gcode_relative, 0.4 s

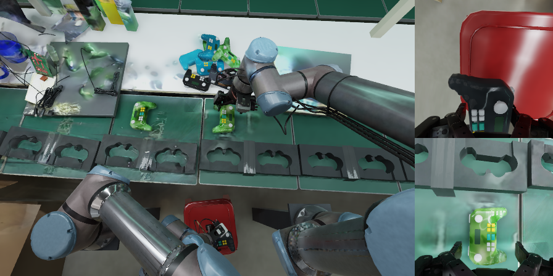R 441 -92 93, -3 16 -99, 5 99 16, 88. L -91 -53 -234, -9 -34 -93, 98 16 -16, 72. Camera 85 0 757, 33 0 -94, 0 -100 0

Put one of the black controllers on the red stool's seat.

T1 G91 G1 X3.6 Y0.0 Z1.1 A0.0 B0.0 C0.3 S87.6
T2 G91 G1 X0.1 Y-0.2 Z0.3 A0.0 B0.0 C0.0 S31.8
